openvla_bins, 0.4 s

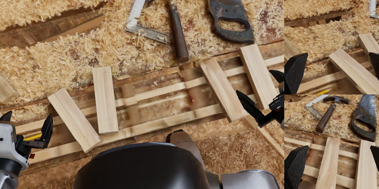R 239 -22 584, -46 -64 62, 86 -49 13, 82. L -234 44 582, 9 -75 66, 100 6 -6, 82. Camera 738, 0 -17 -99

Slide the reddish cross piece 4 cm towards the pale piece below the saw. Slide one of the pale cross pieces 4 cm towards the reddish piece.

118 126 155 97 147 127 255 163 114 157 90 125 117 255
